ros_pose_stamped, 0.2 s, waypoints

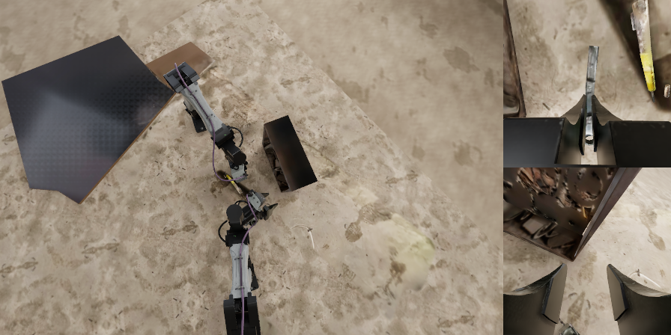R 201 -152 162, 94 29 -17, 33 -90 29, 55. L 134 50 54, 18 -51 -84, -98 -6 -17, 6. Camera 106 -180 1070, 7 20 -98, 95 -32 0
right_pose: {position: {x: 0.2014, y: -0.1518, z: 0.1625}, orientation: {x: 0.732, y: 0.226, z: 0.643, w: 0.003}}
right_gripper: {position: 0.0551}
left_pose: {position: {x: 0.1339, y: 0.0496, z: 0.0545}, orientation: {x: 0.682, y: -0.674, z: 0.254, w: 0.126}}
left_gripper: {position: 0.0061}

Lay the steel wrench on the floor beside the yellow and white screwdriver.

right_pose: {position: {x: 0.2169, y: -0.1478, z: 0.1877}, orientation: {x: 0.715, y: 0.072, z: 0.695, w: -0.012}}
right_gripper: {position: 0.0545}
left_pose: {position: {x: 0.1331, y: 0.0493, z: 0.0539}, orientation: {x: 0.686, y: -0.670, z: 0.256, w: 0.123}}
left_gripper: {position: 0.0000}
